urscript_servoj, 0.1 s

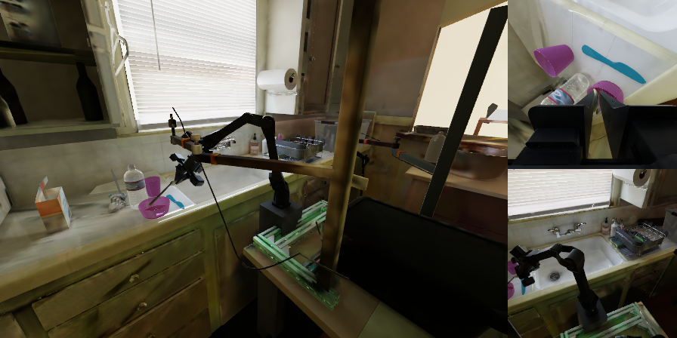R joints 43 102 69 -17 -10 114, 319 344 286, 35 57 -74, -81 -21 -54, 6. Camera -508 616 643, 70 -62 -35, -66 -75 1
servoj([0.7586, 1.7738, 1.2077, -0.2895, -0.1713, 1.9941])
rq_move(239)

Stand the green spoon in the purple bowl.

servoj([0.7594, 1.7784, 1.1961, -0.2720, -0.1706, 1.9952])
rq_move(252)
